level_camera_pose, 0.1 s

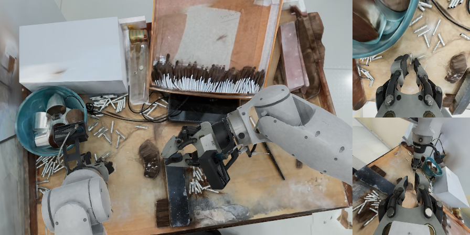R -20 721 92, -91 21 -35, -41 -50 76, 17. L -192 824 92, -11 91 40, 97 0 26, 12. Camera 837, 0 97 24, 100 0 0
R495680273409521465459450576017 L452706273489591540597500526012

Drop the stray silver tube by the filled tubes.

R495680273409521465459450577016 L452707273489591539597500526013
